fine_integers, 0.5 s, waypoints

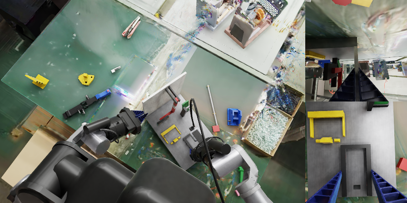R 320 -80 39, 15 37 -92, 93 -38 0, 64. L 314 187 75, 73 -30 -62, 38 93 0, 8. Camera 118 25 1130, 24 15 -96, 53 -85 0
32029,-7962,3948,-23810,-16019,-4945,6402,31357,18656,7538,4340,22036,-2118,803

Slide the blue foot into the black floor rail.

32176,-6815,3925,-24960,-14534,-5236,2334,34529,19625,7507,5616,21789,-2905,0
